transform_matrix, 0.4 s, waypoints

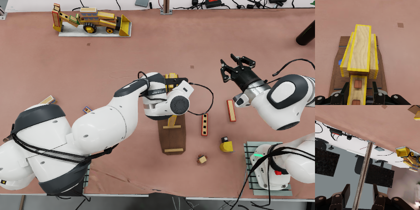R 387 -250 349, 88 35 -31, -42 88 -21, 44. L 323 -29 105, 47 1 -88, 5 -100 1, 44. Camera -49 27 1057, 31 3 -95, 0 -100 -3
right matrix: -0.200 -0.422 0.884 0.387 -0.314 0.883 0.350 -0.250 -0.928 -0.208 -0.309 0.349; gripper: 0.044
left matrix: 0.884 0.045 0.466 0.323 0.045 -0.999 0.012 -0.029 0.466 0.010 -0.885 0.105; gripper: 0.044

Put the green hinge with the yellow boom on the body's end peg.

right matrix: -0.351 -0.143 0.925 0.440 -0.064 0.990 0.129 -0.298 -0.934 -0.014 -0.357 0.342; gripper: 0.089
left matrix: 0.888 0.047 0.457 0.315 0.038 -0.999 0.030 -0.017 0.458 -0.009 -0.889 0.109
